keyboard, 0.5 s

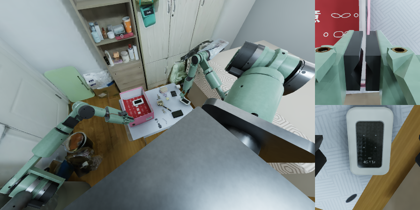R 230 707 589, 1 100 0, 66 0 75, 70. L -187 684 346, 53 82 22, 39 0 -92, 3. Base. Head -38 55. Camera 787, 0 82 57, 100 0 0

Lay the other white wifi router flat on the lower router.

R> d3 f13 s2 L> x3
